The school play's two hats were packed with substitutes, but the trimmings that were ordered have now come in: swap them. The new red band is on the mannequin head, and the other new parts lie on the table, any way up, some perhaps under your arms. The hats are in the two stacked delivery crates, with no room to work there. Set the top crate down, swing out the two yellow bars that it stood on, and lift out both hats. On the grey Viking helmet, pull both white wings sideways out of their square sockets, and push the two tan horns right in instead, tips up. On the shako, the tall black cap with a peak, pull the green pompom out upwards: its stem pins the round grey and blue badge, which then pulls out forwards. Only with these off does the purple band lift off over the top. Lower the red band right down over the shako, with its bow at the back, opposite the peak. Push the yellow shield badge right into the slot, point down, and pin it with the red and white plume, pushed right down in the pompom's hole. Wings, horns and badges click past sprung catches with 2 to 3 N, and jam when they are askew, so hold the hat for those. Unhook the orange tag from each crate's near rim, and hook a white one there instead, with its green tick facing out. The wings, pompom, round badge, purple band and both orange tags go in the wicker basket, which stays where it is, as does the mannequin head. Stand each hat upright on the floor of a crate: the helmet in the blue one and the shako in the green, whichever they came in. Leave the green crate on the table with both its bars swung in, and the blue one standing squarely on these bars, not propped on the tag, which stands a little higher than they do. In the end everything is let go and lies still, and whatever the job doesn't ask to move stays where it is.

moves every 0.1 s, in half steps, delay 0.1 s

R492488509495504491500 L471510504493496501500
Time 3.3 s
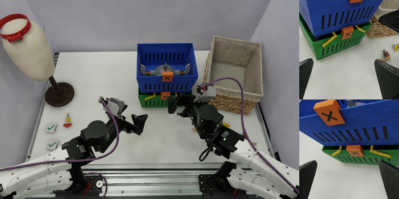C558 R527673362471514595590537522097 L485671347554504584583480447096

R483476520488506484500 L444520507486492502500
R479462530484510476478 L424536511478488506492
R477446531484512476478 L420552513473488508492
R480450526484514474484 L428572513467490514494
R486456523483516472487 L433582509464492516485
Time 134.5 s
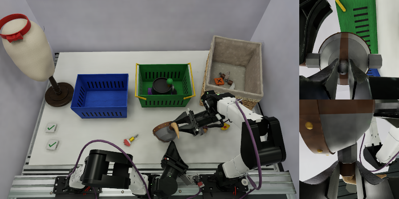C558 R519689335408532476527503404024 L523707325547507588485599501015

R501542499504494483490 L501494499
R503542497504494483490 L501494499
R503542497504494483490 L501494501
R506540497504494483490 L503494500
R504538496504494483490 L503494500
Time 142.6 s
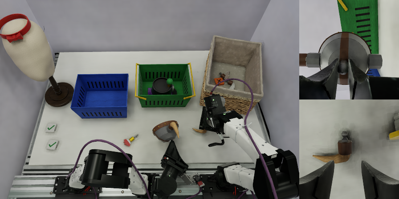C558 R566725352511588546598499478042 L523706325548505588488599500015

R496528522 L504442523479512444490
R496522522506498500500 L504448529478512442490
R499516520506500500500 L506458527479514444490
R499516517 L507460523479516444490
R501514516 L510458520478518442490
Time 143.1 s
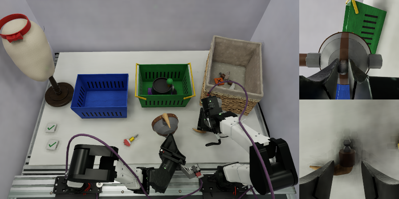C558 R565731354511588545598498479042 L521696329551500586519598489015

R502514514 L512454522478518442490
R502508511 L512450522478518439490
R502504509 L512452522478518439490
R503500506 L513456521479518441490
R504500504 L513456521479520441490
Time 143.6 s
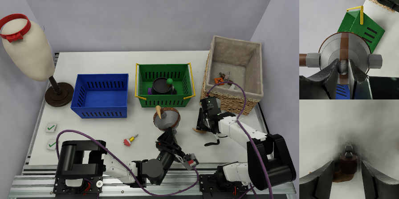C558 R565733356511588546598498480042 L521688333554493584548584476015

R504500502 L515452519479520441490
R504500502 L513452518479520441490
R504500502501500501492 L515454516480520445490
R504500502501500501492 L516460512483520451490
R501500501500500500460 L515472508489516464490
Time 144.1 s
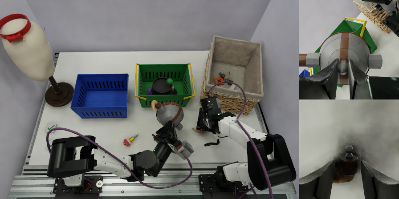C558 R565733356511588547598498480038 L521682338555487582569562464015

R499498501501500501464 L515482502494514476490
R496498501501500501477 L514486498498512486490
R499498501501500501477 L513488499499510490490
R499498501501500501477 L513488499500510492490
R499482501 L511488501502510493490
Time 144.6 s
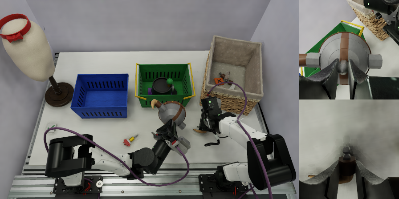C558 R566733356512588547598498479024 L522681338556485581574553459015

R497468503 L510488499503508495490
R497452503 L506490500502506496490
R497440503 L501492499
R490436501505490509490 L500494500
R485440492509482513490 L499496501
